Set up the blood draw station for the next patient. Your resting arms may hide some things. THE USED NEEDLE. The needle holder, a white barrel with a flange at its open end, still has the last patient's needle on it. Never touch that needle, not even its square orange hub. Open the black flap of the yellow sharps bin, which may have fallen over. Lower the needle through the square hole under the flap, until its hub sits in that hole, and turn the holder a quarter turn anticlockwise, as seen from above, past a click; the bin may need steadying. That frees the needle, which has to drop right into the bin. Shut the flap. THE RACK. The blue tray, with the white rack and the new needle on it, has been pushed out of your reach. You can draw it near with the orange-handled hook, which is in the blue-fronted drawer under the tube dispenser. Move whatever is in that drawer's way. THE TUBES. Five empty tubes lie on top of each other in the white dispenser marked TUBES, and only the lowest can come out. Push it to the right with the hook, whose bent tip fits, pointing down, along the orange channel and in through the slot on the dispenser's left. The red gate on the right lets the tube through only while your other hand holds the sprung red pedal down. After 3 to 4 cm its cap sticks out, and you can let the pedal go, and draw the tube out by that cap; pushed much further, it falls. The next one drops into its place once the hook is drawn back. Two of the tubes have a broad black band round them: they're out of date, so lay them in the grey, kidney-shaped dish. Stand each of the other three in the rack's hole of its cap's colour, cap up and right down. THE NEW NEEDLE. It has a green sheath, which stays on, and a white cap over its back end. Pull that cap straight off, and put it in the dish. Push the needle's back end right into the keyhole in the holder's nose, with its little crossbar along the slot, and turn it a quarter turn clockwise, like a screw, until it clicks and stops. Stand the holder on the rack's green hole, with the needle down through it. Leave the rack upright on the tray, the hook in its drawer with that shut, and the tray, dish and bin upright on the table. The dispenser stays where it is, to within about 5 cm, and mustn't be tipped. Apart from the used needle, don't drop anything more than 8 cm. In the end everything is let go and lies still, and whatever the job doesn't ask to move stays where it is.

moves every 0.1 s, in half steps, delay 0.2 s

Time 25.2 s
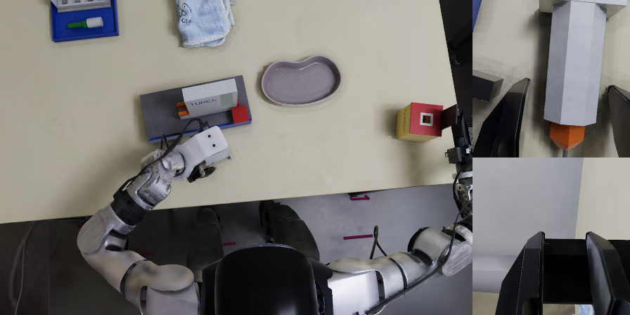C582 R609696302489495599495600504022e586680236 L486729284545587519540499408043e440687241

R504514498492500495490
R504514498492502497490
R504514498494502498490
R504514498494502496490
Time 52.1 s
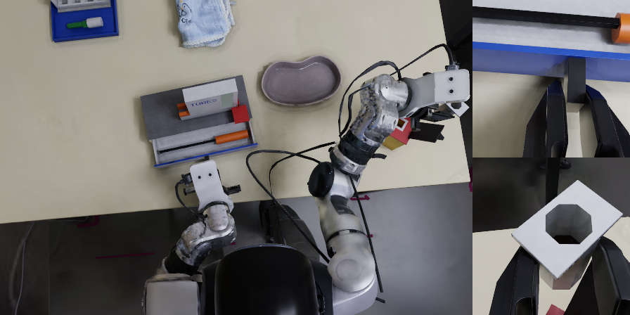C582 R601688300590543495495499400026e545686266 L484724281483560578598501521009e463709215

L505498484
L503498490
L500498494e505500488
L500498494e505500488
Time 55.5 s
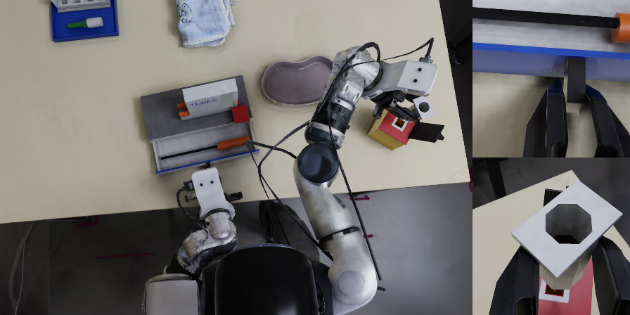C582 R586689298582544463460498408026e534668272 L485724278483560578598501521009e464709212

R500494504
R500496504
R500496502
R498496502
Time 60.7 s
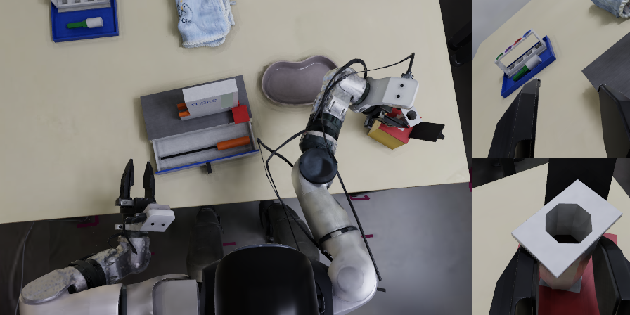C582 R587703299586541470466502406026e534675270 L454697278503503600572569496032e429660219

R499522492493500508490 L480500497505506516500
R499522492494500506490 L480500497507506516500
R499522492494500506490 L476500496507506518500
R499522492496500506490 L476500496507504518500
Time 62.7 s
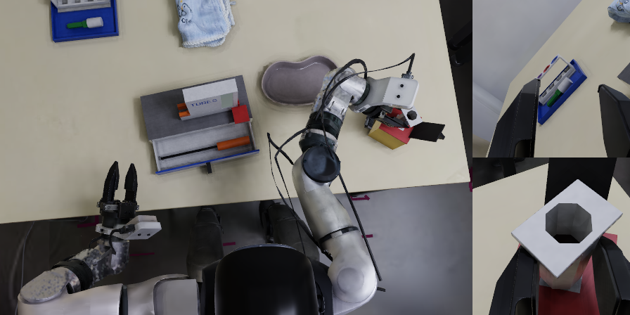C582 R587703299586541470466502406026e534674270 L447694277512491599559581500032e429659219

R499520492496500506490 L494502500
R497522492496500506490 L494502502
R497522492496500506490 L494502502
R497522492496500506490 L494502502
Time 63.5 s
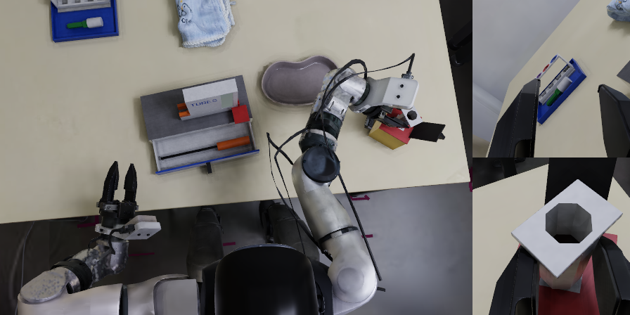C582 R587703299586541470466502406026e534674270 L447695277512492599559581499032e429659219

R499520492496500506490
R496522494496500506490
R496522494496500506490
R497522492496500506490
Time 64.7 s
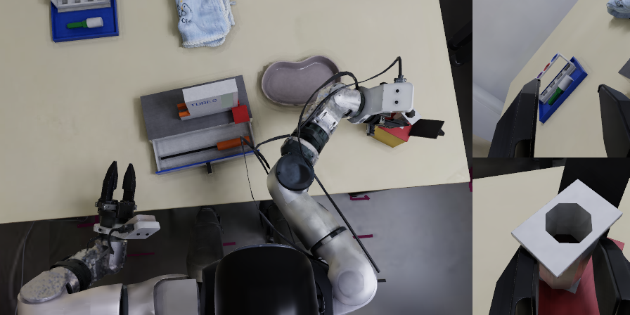C582 R586703300591541497495502400026e521672266 L447695277512492599557582499032e429658219

R505522488493458508490
R503522488494458506490
R501522488492458505490e483522479
R501522490492460505490e489526481
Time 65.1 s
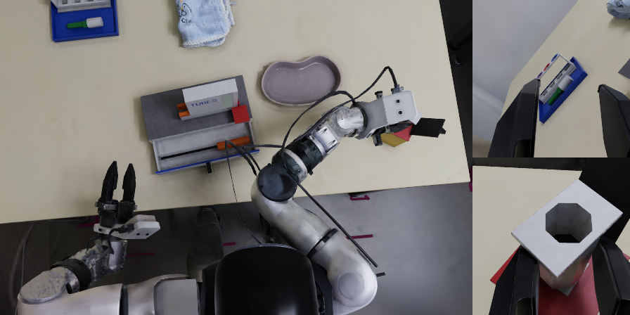C582 R586703301589540522523502403026e515672261 L447695277512492599557582499032e429658219

R501522490494460506490
R501522490494458506490
R499522490494458506490
R499522490494458506490
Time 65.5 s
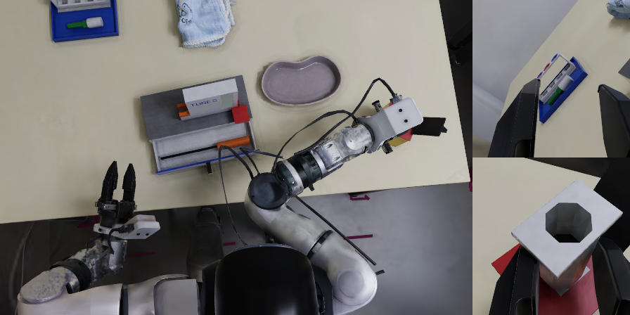C582 R587703301580540544548501412026e513675259 L447695277512492599557582499032e429658219

R497522488494458506490
R497522490494458506490
R497522488494458506490
R497522490494458506490
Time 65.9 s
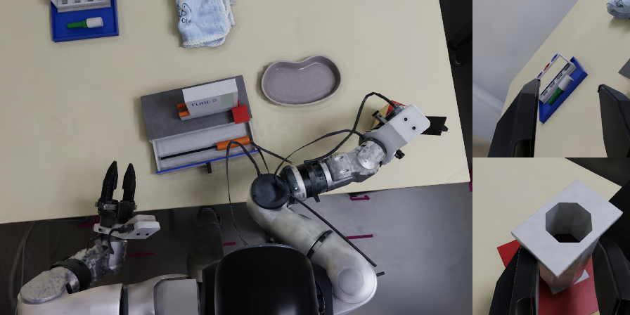C582 R586703302565540565570500429026e515678259 L447695277512492599557582499032e429658219

R497520488494458506490
R497522488494460506490
R497522488494460506490
R497520488494458504490
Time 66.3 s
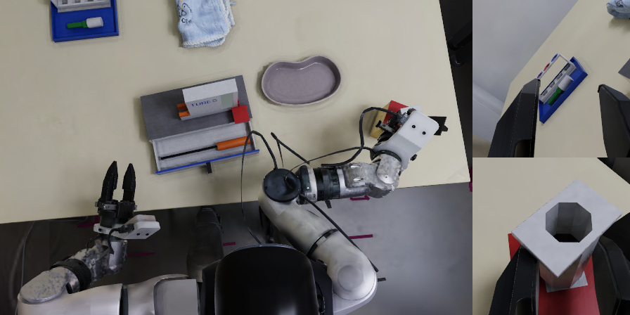C582 R586703302548540578586500448026e520682261 L447695277512492599557582499032e429658219

R497520490492458503490
R497520490494474504490
R499520488494490504490e515524489
R499514488494498504490e505518490
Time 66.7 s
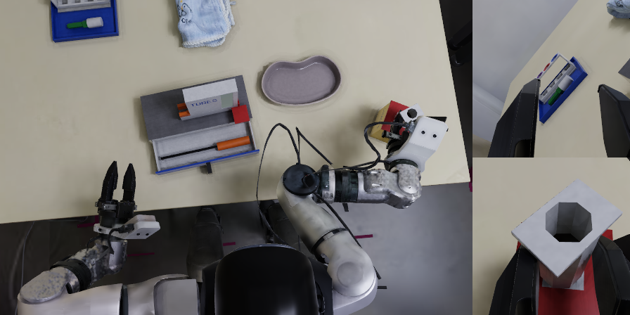C582 R586703302524541588596499474026e529686263 L447695277512492599557582499032e429658219

R501506488496502506490
R501496488496502506490
R501488490
R505474492
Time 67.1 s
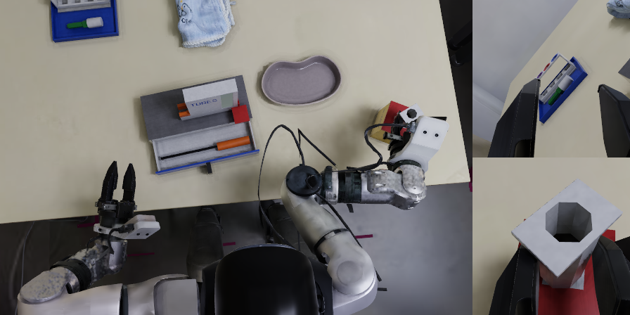C582 R585703302523543588597500475026e530687263 L447695277512492599557582499032e429658219

R506464494
R506466494
R504472494
R504482494
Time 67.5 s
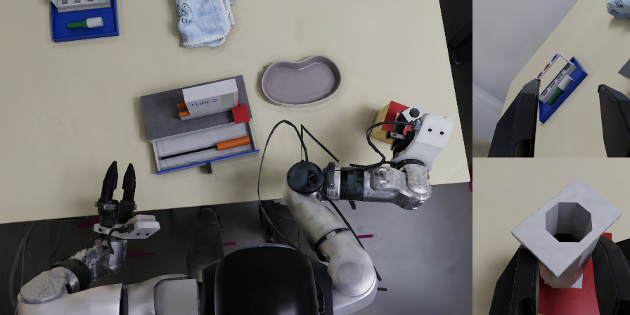C582 R585698301522545587597501475026e531685265 L447695277512492599557582499032e429658219

R504490494
R504496496
R504496496
R504496498
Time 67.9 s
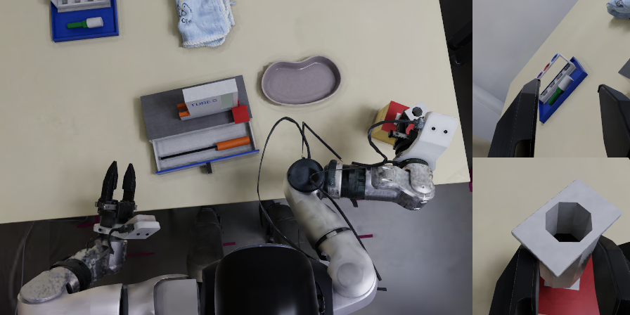C582 R585696301522545586597500475026e531683266 L447695277512492599557582499032e429658219

R504496498
R504496498
R504496498
R504496498
R504496498
R504496498
R502498498
R502498498
R502498498
hold
hold
R502498498
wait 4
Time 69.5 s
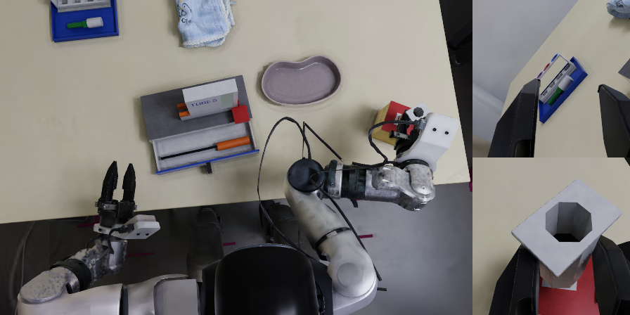C582 R586696300523544587597500474026e531683266 L447695277512492599557582499032e429658219

R508480499500508500490
R514462499500516500490
R526448496496524500490
R535446492494526500490
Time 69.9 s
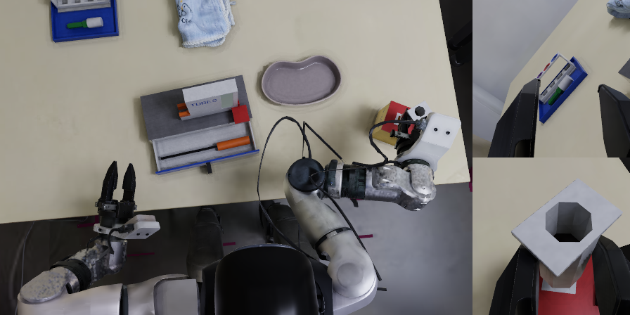C582 R586692301526543587596501471026e532681267 L447695277512492599557582499032e429658219

R553460483494520500490
R564476478496512502490
R570492473
R566502476
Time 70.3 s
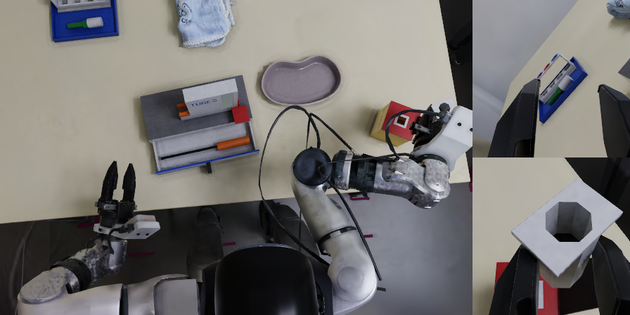C582 R596684298539543582590500457026e536674270 L447695277512492599557582499032e429658219

R549508483496494502490
R539516491498494500490
R539526489496494500490
R529538492
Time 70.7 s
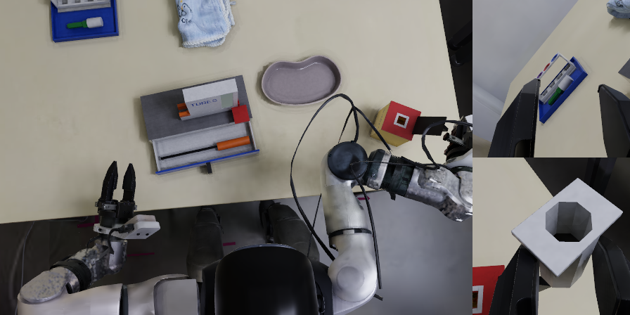C582 R607683293539543581590500456026e548672272 L447695277512492599557582499032e429658219

R512540501
R500532506
R498526506
R498524506
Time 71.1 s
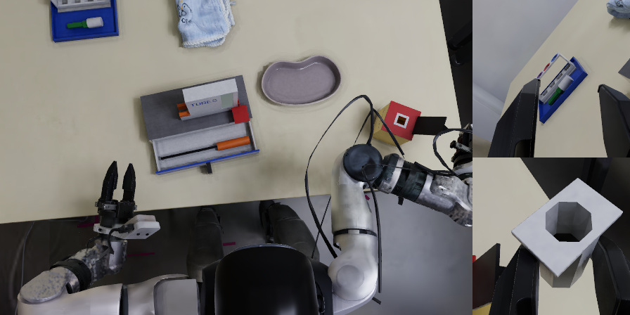C582 R611690291539545581590500457026e552673271 L447695277512492599557582499032e429658219

R498526506
R498516506
R498514506e498520494
R498516504e499522492
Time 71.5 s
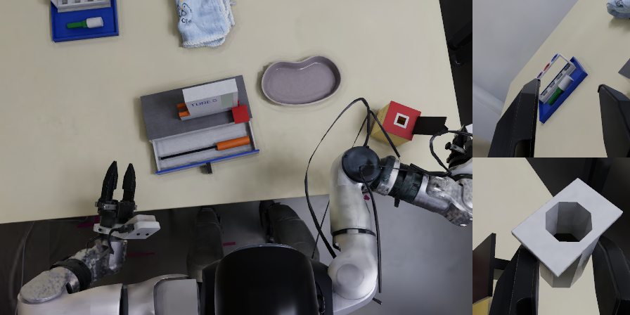C582 R611693291538544581590500457026e551676270 L447695277512492599557582499032e429658219

R498516506
R498512506
R498514504
R498512504
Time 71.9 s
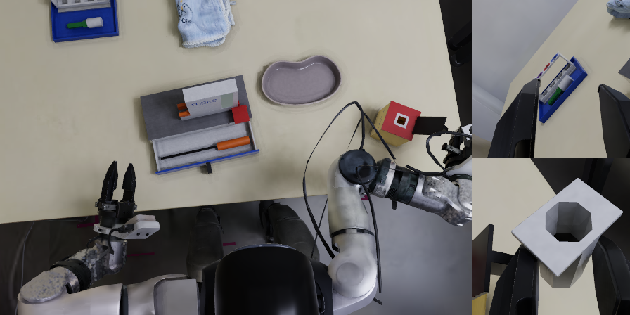C582 R611696292538544581591499458026e551679269 L447695277512492599557582499032e429658219

R498506504
R498502502
hold
hold
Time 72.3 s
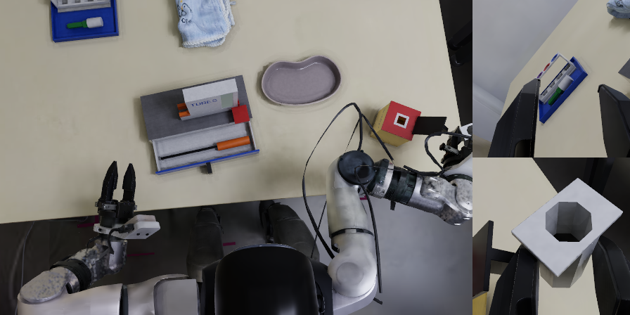C582 R611697292538544581591500458026e550680269 L447695277512492599557582499032e429658219

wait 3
R492500503
R486500507
R481490509
R481482509
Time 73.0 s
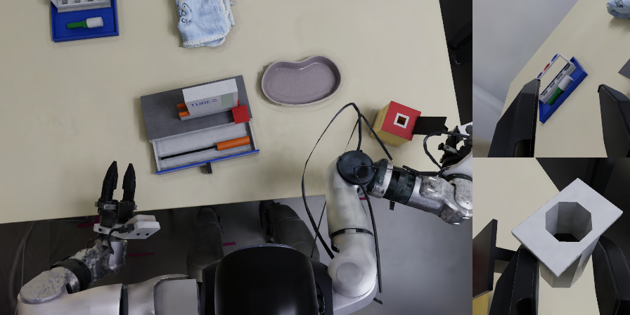C582 R609697293537545582591500459026e549679269 L447695277512492599557582499032e429658219

R477476509
R473472508
R469472510
R467474510
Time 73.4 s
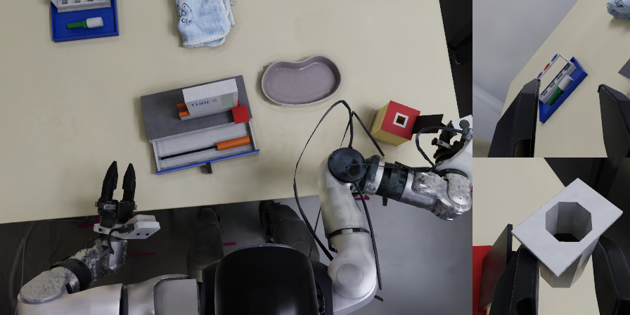C582 R605694295537544582591500459026e545677270 L447695277512492599557582499032e429658219

R465480512e462494500
R463484512e460496497
R461490515
R461494513
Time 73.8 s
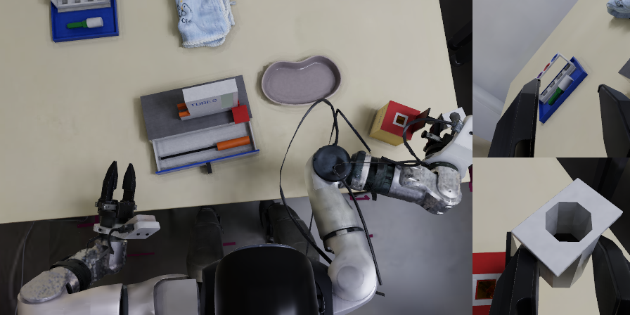C582 R599691297537545582591499459026e539675271 L447695277512492599557582499032e429658219

R463504514
R465510514
R467516514
R469520512
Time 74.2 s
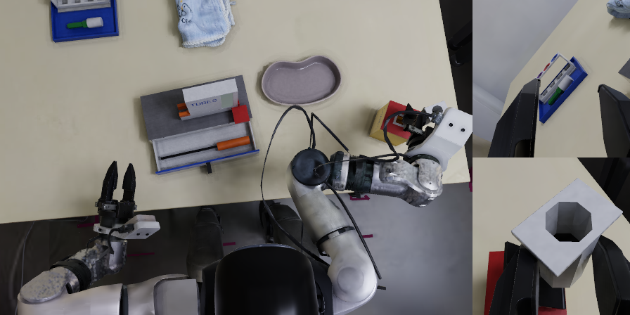C582 R590692300537546581591499459026e530675269 L447695277512492599557582499032e429658219

R482514507
R488516505
R490516503
R488518505
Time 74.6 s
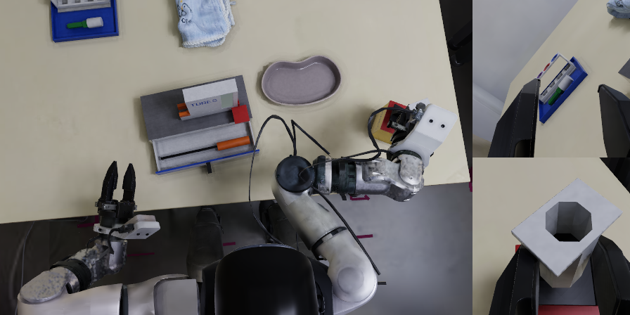C582 R586695302538545581591499459026e524677266 L447695277512492599557582499032e429658219

R492514503
R494514504
R494514504
R494514504e497516490
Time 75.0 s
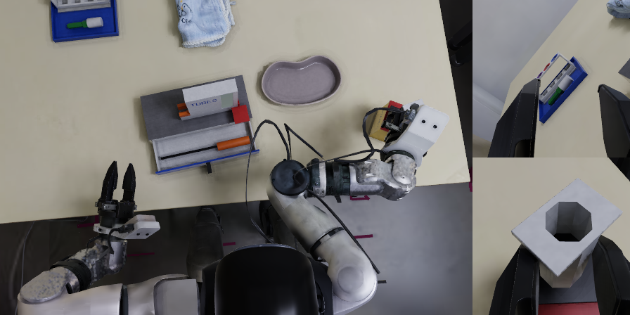C582 R584697302538545581591499458026e523679264 L447695277512492599557582499032e429658219

R492516503
R492518503
R492518501
R492518499496500506490
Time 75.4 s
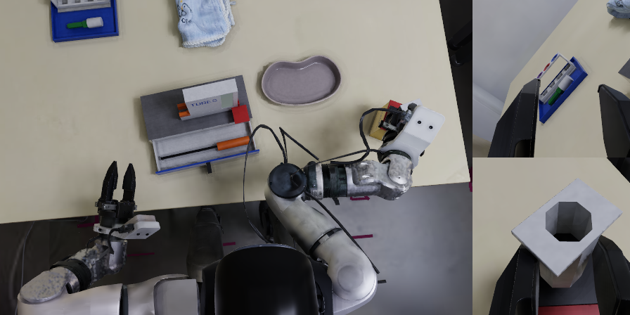C582 R584698303539542582591498458026e522680263 L447695277512492599557582499032e429658219

R494518498496500506490
R494518498496500506490
R494518498496500506490
R494518498496500506490
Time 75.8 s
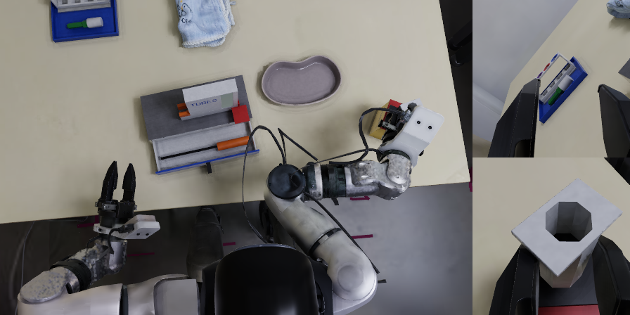C582 R584698303540542582590498457026e522681263 L447695277512492599557582499032e429658219

R494518498496498506490
R492518497496498506490
R492502495496498506490
R494486496
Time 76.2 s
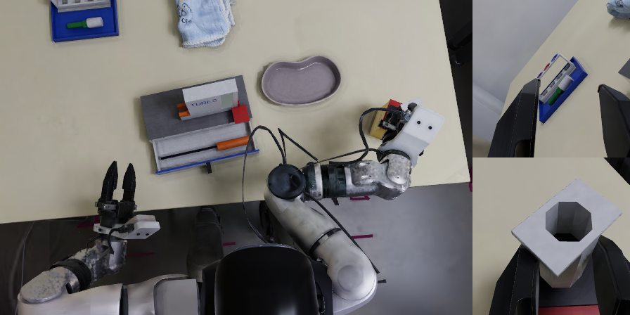C582 R584698303539541582590498457026e522680263 L447695277512492599557582499032e429658219

R495476492504500500490
R499464488515502491490
R497470486525502488490
R499476486529500486490
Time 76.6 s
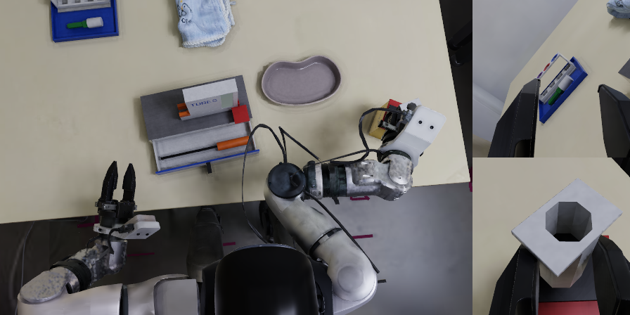C582 R583695302538541583591500458026e521680263 L447695277512492599557582499032e429658219

R499484486527500488490
R499486486527500490490
R499486486527502488490
R501486484527502488490
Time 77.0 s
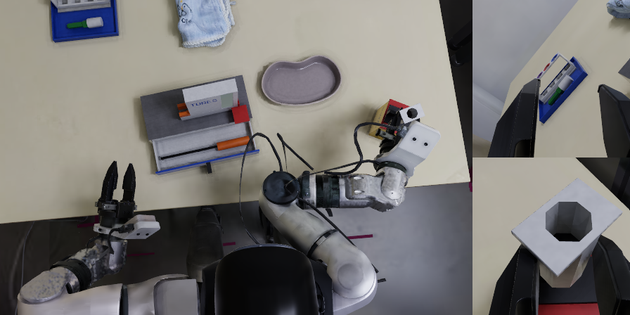C582 R582693300540527588591500459026e520684259 L447695277512492599557582499032e429658219

R501488488519502491490
R503490492510502497490
R502496496
R502500496
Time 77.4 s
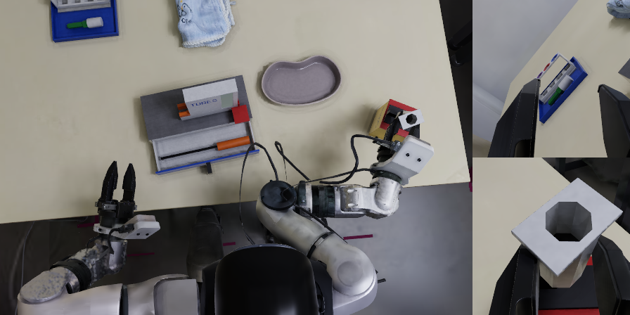C582 R582691298541512591591500459026e519688256 L447695277512492599557582499032e429658219

R502500496
R502500496
R502500496
R502500496
R502500496
R502500496
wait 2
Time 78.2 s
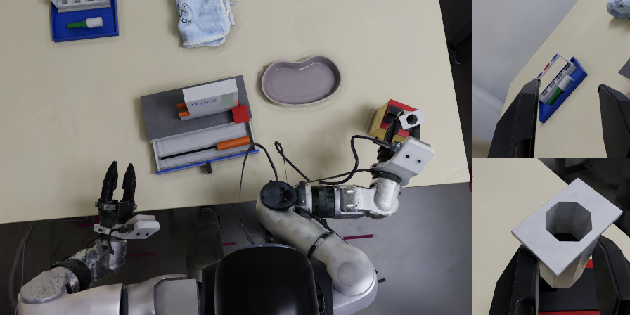C582 R582691298541512590591500459026e518688256 L447695277512492599557582499032e429658219

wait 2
Re503524482
hold
R498494504
R498488506
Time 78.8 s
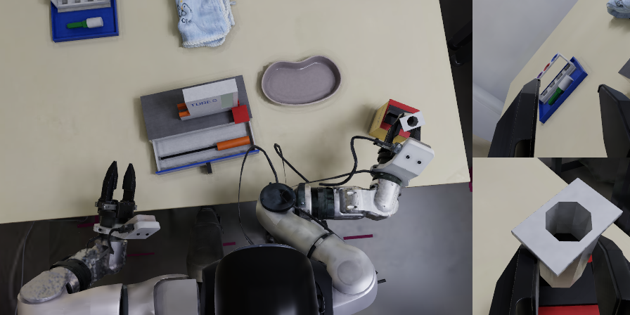C582 R583692297542513590591499458026e519689255 L447695277512492599557582499032e429658219

R500496502
hold
hold
hold
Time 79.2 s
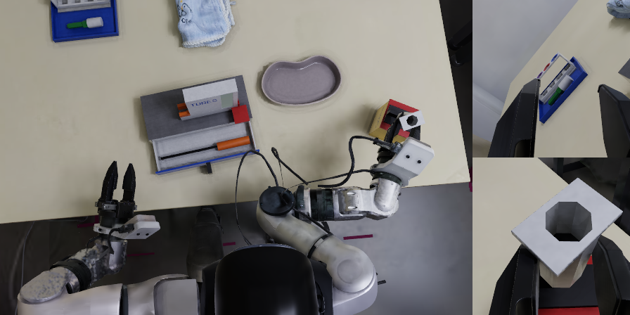C582 R582691298541512590591500458026e522691255 L447695277512492599557582499032e429658219

R526494504502488504490
R552492507499478508490
R569496511497470512490
R561504516495462516490
R549504517495466514490
R529508510493462512490e603532465
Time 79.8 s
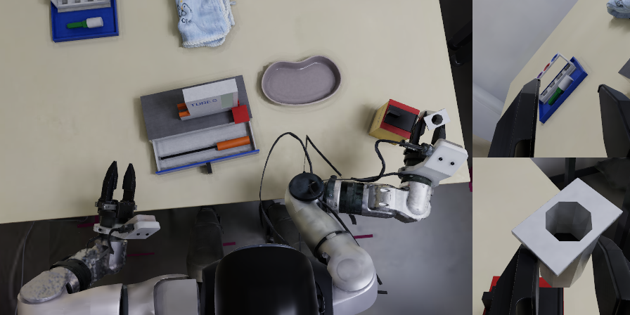C582 R594689298532512594595503468026e535693259 L447695277512492599557582499032e429658219

R516510501491460507490e605548429
R475504486494456498490
R435500482496456494490
R439498480499470492490
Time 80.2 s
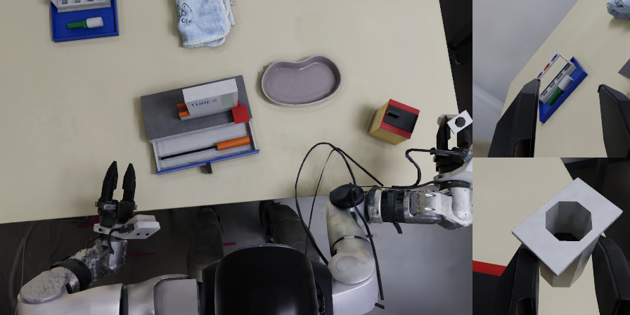C582 R601691297512519597599505487026e555699253 L447695277512492599557582499032e429658219

R442496474499474488490
R438500466495476486490
R442504462493478486490
R444512466495478486490
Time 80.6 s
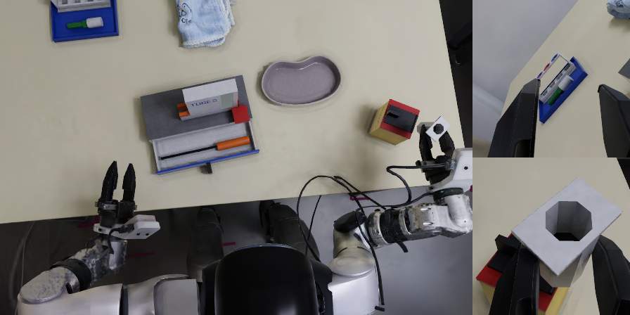C582 R590692292493523597600499507026e558705241 L447695277512492599557582499032e429658219

R446528464495478486490
R466524472497486488490
R487536483501494490490
R501556492500500494490e475508452
